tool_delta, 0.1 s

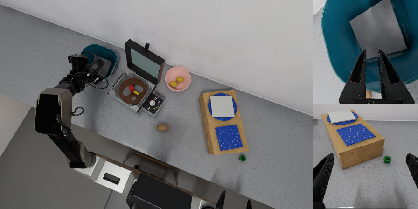R 318 702 -212, 34 11 93, 94 1 -35, 100. L -333 774 394, 1 72 69, 63 53 -57, 17. Camera 907, 0 97 24, 100 0 0

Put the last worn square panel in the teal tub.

L504494485501500500501
